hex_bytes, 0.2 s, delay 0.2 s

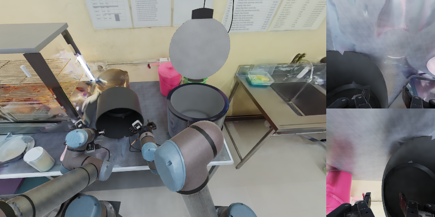R -133 748 590, -23 37 90, -97 0 -25, 54. L -420 764 520, -16 77 62, -97 0 -26, 60. Camera 916, 0 72 69, 100 0 0

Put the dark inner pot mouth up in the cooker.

8008008008008008006028068038008008008004FC
